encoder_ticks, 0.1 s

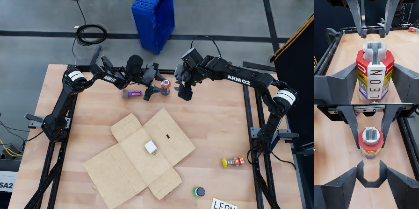R joints -36 108 80 -34 -14 -23, 250 -80 101, 9 50 -86, 98 -20 -2, 43. L joints 43 133 69 46 51 15, 262 -18 61, -16 -96 -21, -99 17 -1, 44. Camera -224 7 992, 38 1 -92, 5 -100 1
1633,3278,2954,1663,1887,1787,43,2540,3562,2834,2571,2629,2219,44

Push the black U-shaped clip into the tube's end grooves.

1635,3289,2974,1655,1886,1772,0,2540,3562,2834,2571,2629,2219,0
